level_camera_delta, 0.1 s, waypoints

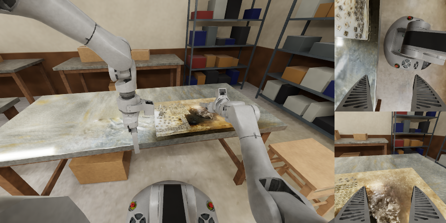R 275 436 753, 2 42 90, 100 -2 -2, 119. L -148 468 459, 0 100 0, 25 0 -97, 119. Base. Camera 547, 0 55 84, 100 0 0

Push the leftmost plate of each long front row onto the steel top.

R500500500500500500499 L500500500499501500500 B519495493
